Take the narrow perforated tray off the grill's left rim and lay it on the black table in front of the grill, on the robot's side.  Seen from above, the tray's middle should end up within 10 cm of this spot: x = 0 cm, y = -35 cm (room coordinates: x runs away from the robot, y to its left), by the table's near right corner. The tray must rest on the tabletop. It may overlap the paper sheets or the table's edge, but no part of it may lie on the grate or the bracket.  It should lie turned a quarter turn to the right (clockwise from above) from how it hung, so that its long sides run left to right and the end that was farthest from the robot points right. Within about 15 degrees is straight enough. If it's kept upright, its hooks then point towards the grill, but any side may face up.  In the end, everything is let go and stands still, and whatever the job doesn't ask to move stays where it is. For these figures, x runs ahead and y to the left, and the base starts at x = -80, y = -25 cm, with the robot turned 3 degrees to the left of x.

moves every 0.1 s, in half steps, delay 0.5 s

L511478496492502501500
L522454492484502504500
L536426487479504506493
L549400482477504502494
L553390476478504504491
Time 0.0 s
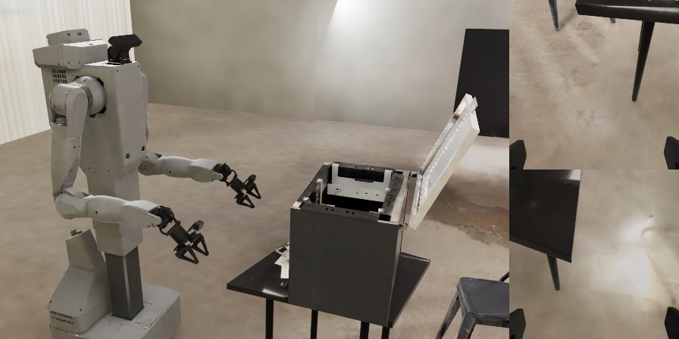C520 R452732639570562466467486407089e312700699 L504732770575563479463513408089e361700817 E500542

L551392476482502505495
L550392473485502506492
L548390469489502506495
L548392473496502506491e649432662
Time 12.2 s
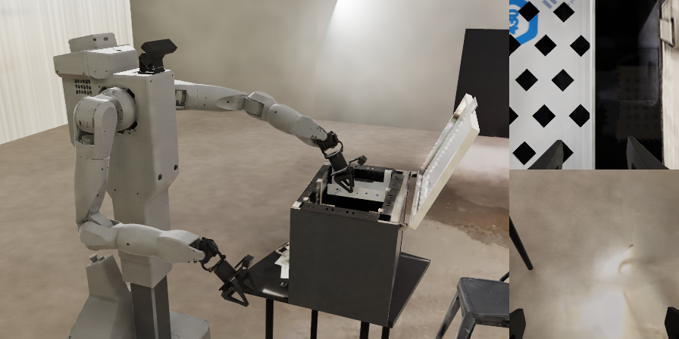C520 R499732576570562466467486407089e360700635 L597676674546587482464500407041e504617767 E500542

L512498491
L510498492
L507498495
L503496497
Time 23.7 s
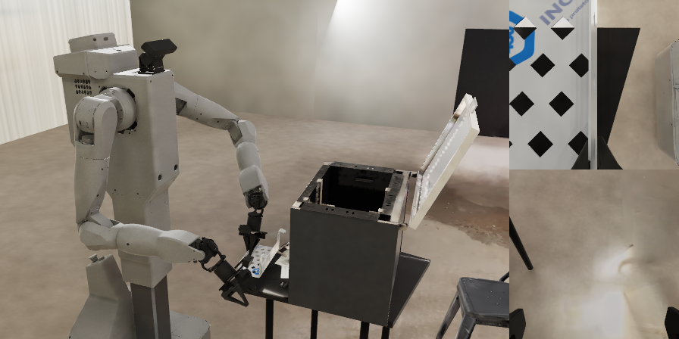C520 R499732576570562466467486407089e360700635 L495739657484587453407502536003e484652782 E500542

L479522501
L486518497
L488518496
L484520497
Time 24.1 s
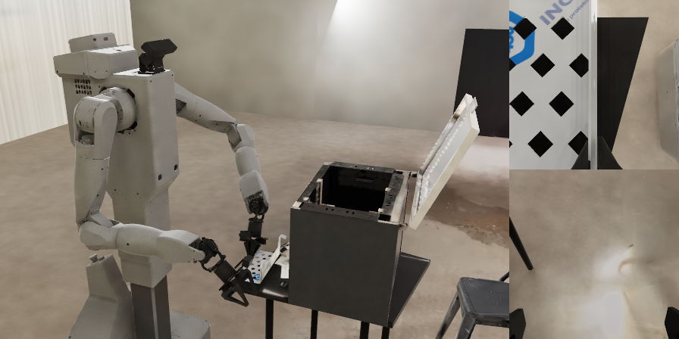C520 R499732576570562466467486407089e360700635 L495746657483587453407502537003e482656780 E500542

L483522500
L483518500
L483512500
L483506500e490512502
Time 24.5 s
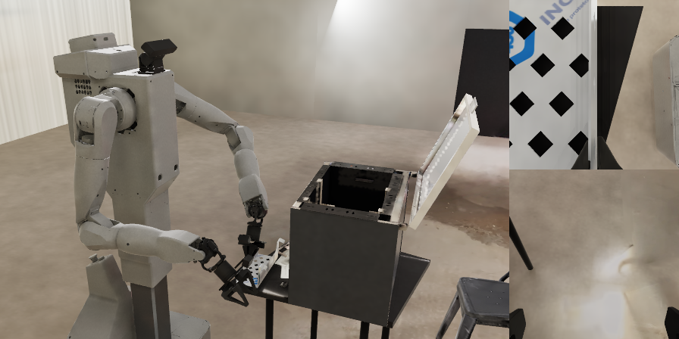C520 R499732576570562466467486407089e360700635 L494750658482587454407500537003e481658780 E500542

L485504499
L485506499
L479508501
L487504499
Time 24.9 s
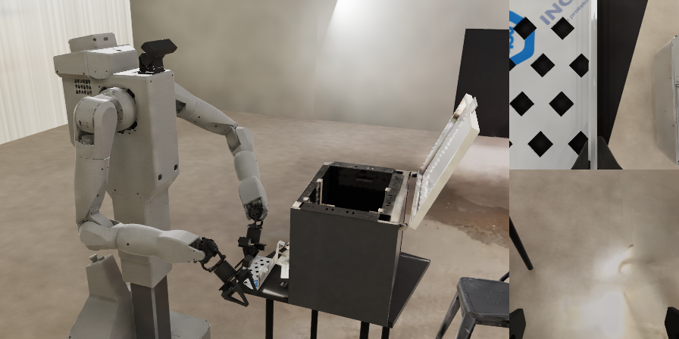C520 R499732576570562466467486407089e360700635 L494752658482587454407500537003e480659779 E500542

L489502500
L493502498
L494502500
L494502502
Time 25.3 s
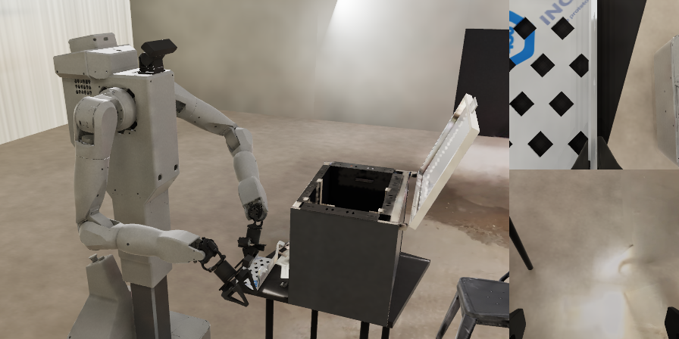C520 R499732576570562466467486407089e360700635 L494752658482587454407501537003e479660779 E500542

hold
hold
L498500501502500499535
L498500501500500500535
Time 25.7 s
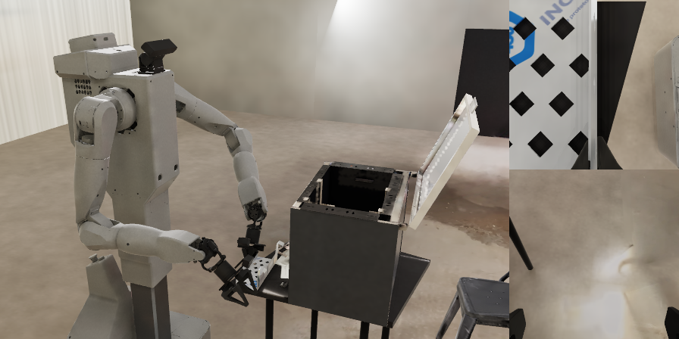C520 R499732576570562466467486407089e360700635 L493752658482587453407501537003e479660779 E500542

L502500499499500498527
L508502503501498497507
L508500503
L507500502
L504500500
L505480507
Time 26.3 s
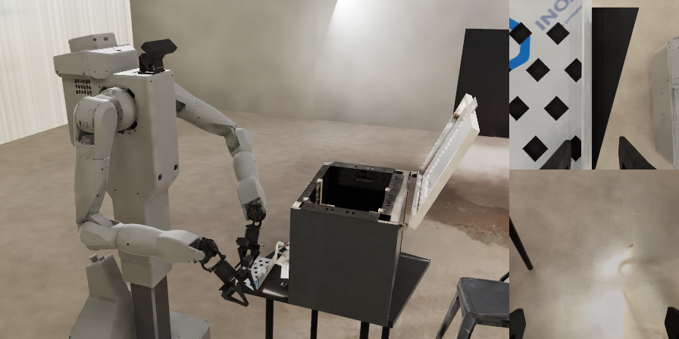C520 R499732576570562466467486407089e360700635 L492752657481586453407500537034e479660779 E500542

L506462511
L508442516
L519432523
L520424529
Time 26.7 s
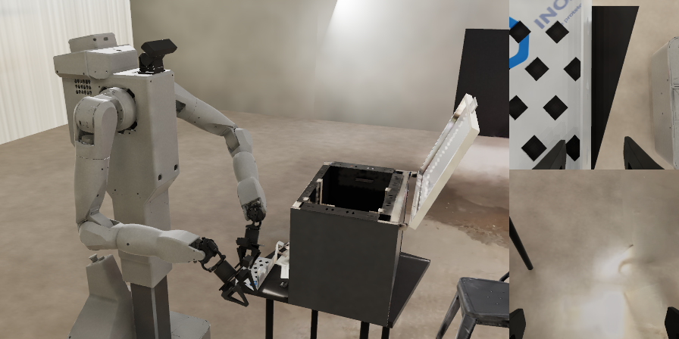C520 R499732576570562466467486407089e360700635 L492752657481586453407500537037e479660779 E500542

L513422536
L510420543
L510416548
L510426543
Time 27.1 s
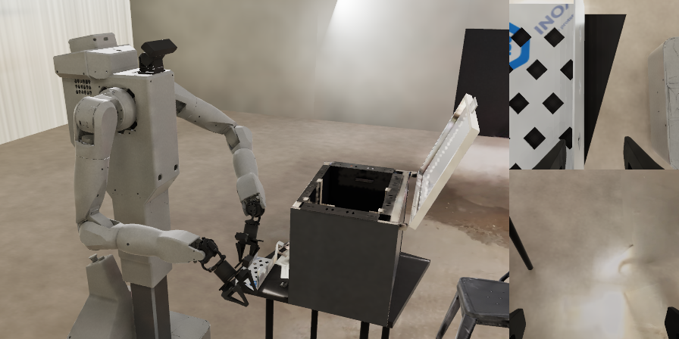C520 R499732576570562466467486407089e360700635 L491746659481587454407499537037e479657782 E500542

L510438537e490472542
L508466521e490490525
L502490510
L489508504
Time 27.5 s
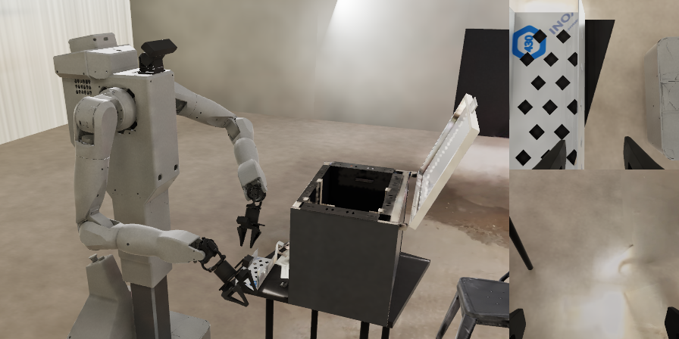C520 R499732576570562466467486407089e360700635 L492731665481586453407500537037e480650791 E500542

L493506503
hold
hold
hold
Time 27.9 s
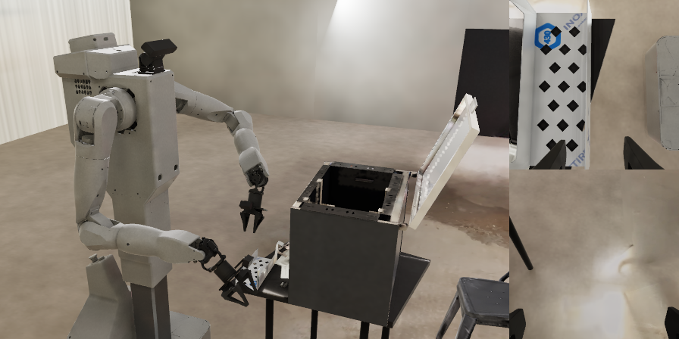C520 R499732576570562466467486407089e360700635 L495720671483586453407501536037e479644798 E500542

hold
hold
hold
hold
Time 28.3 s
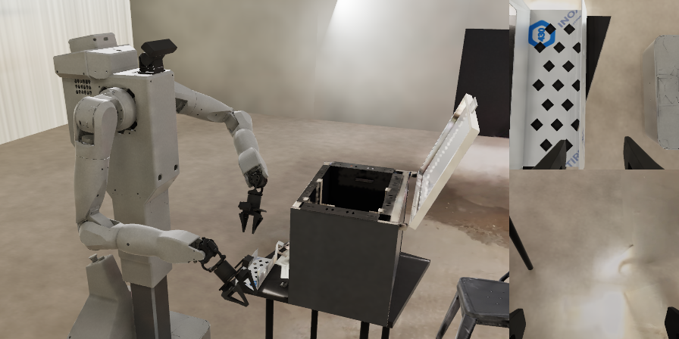C520 R499732576570562466467486407089e360700635 L494721671482587453407500536037e479645799 E500542

hold
hold
hold
hold
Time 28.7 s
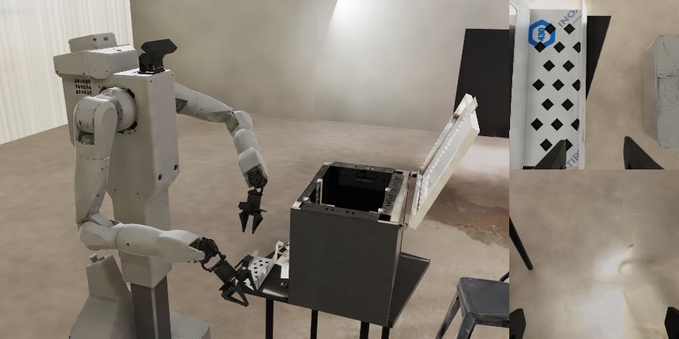C520 R499732576570562466467486407089e360700635 L494721671482587453407500536037e479645799 E500542

hold
hold
hold
hold
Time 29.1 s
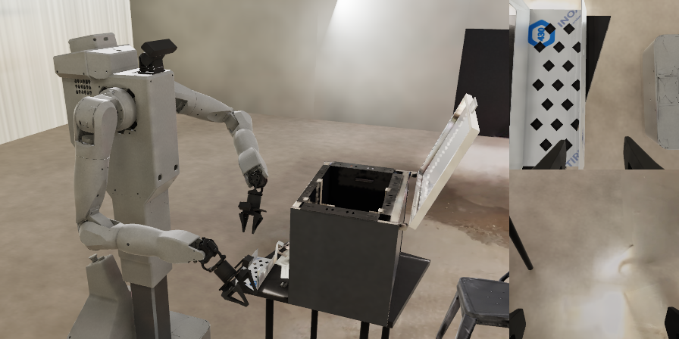C520 R499732576570562466467486407089e360700635 L494721671482587453407500536037e479645799 E500542

done
